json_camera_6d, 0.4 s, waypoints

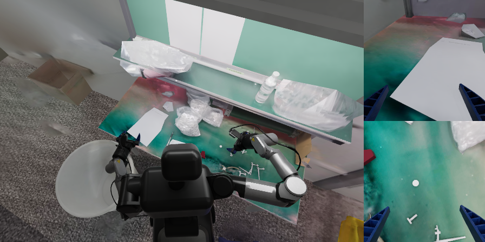R 339 148 1175, -32 14 94, 60 -73 31, 102. L -363 93 1284, 19 -68 71, 98 17 -11, 102. Camera 1233, -2 -48 -88
{"right": {"position": [0.339, 0.148, 1.175], "rotation": [-0.733, -0.665, -0.145, 0.603, -0.733, 0.314], "gripper": 0.102}, "left": {"position": [-0.363, 0.093, 1.284], "rotation": [0.046, -0.713, -0.700, 0.980, 0.168, -0.107], "gripper": 0.102}}

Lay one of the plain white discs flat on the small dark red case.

{"right": {"position": [0.309, 0.163, 1.239], "rotation": [-0.952, -0.305, -0.010, 0.273, -0.866, 0.419], "gripper": 0.102}, "left": {"position": [-0.363, 0.093, 1.284], "rotation": [0.046, -0.713, -0.700, 0.980, 0.168, -0.107], "gripper": 0.102}}
